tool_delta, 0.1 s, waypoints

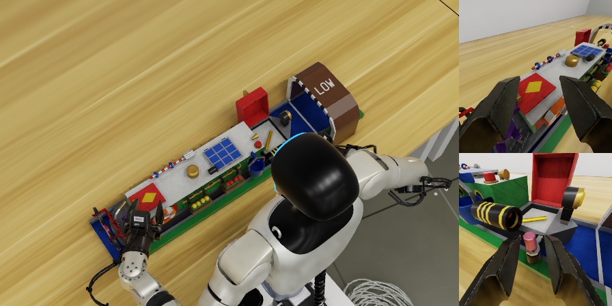R 160 1496 809, -88 26 40, 42 0 91, 28. L -178 1402 618, 12 19 97, 99 1 -12, 45. Camera 1554, 0 88 47, 100 0 0

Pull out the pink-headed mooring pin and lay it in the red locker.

R500500499500500500501 L499500500501501500501
